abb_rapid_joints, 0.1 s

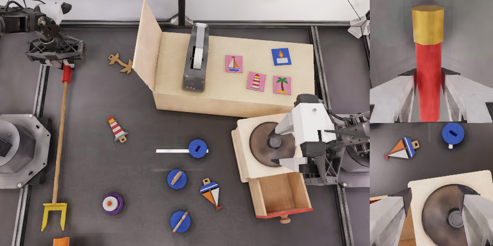R joints 16 -36 40 -12 54 20, -40 -191 252, 0 57 -82, 100 1 1, 44. L joints 64 2 42 0 49 -27, 252 340 40, -4 1 -100, 2 -100 -1, 22. Camera -161 4 795, 30 -1 -95, 0 -100 1
T_ROB_R: MoveAbsJ [15.7,-36.4,39.9,-12.2,54.1,19.9], vmax, fine, tool0;
T_ROB_R: g_MoveTo 44.3;
T_ROB_L: MoveAbsJ [64.2,1.8,42.0,0.1,48.6,-27.0], vmax, fine, tool0;
T_ROB_L: g_MoveTo 21.8;

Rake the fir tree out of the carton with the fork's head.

T_ROB_R: g_MoveTo 44.2;
T_ROB_L: MoveAbsJ [69.7,-2.4,45.5,0.3,48.9,-27.3], vmax, fine, tool0;
T_ROB_L: g_MoveTo 0.0;
